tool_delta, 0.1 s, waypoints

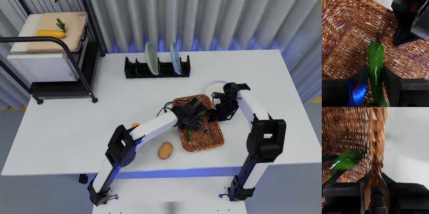R 231 862 430, -43 90 -9, 89 44 14, 9. L 155 857 426, 39 86 32, 66 -2 -75, 25. Camera 947, -2 86 51, 100 2 0

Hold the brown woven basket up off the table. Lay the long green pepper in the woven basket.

R501496499501501500491 L495498501500499500519
